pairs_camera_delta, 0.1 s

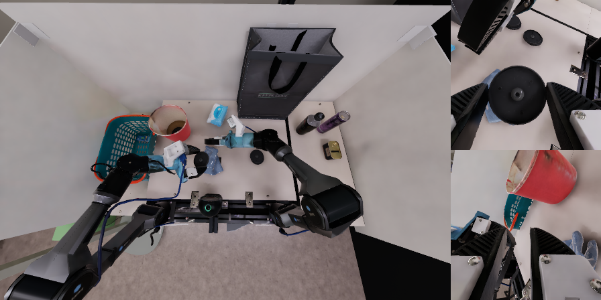R -70 -39 548, -94 -1 34, 34 -15 93, 29. L -106 41 535, 74 -2 67, 40 81 -42, 72. Camera 690, 0 -28 -96

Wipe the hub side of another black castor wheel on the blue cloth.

R: position x=+10 y=+10 z=+39 rotation rx=+4.7 ry=+3.9 rz=-3.1 grip=-2 | L: position x=-4 y=+13 z=+31 rotation rx=+1.6 ry=-5.1 rz=+7.4 grip=-17
